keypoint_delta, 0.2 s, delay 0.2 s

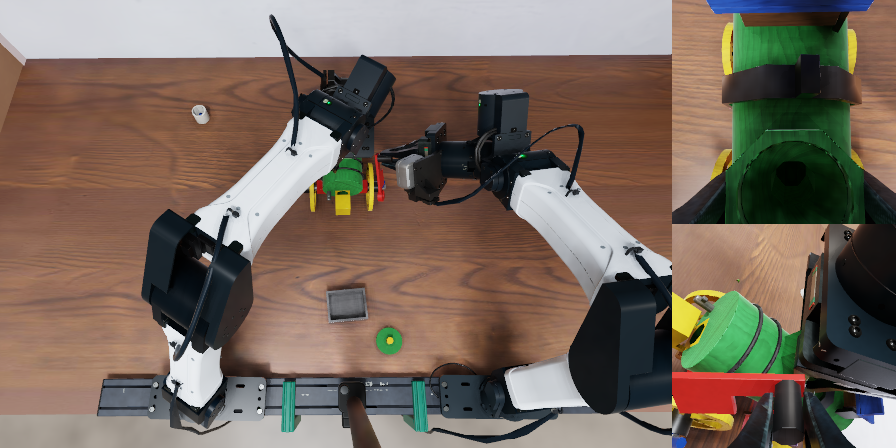R 87 585 325, -87 41 26, -14 -73 67, 11. L 9 625 387, 0 87 49, 100 -1 1, 52. Camera 794, 0 94 34, 100 0 0

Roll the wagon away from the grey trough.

R500500500498492507502508492 L501499508484500499516500500
